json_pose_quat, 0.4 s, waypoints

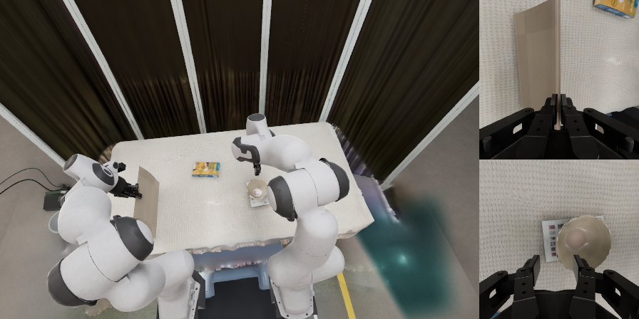R 495 -140 150, -17 -1 -98, -98 -4 17, 42. L 355 405 228, 2 -37 -93, 4 -93 37, 4. Camera -156 -42 1256, 54 -1 -84, -7 -100 -3
{"right": {"position": [0.495, -0.140, 0.150], "rotation": [0.063, 0.720, -0.689, -0.060], "gripper": 0.042}, "left": {"position": [0.355, 0.405, 0.228], "rotation": [0.187, 0.982, 0.020, 0.004], "gripper": 0.004}}

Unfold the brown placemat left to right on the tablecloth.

{"right": {"rotation": [0.064, 0.720, -0.689, -0.060]}, "left": {"position": [0.358, 0.342, 0.214], "rotation": [0.087, 0.996, 0.023, 0.002], "gripper": 0.000}}
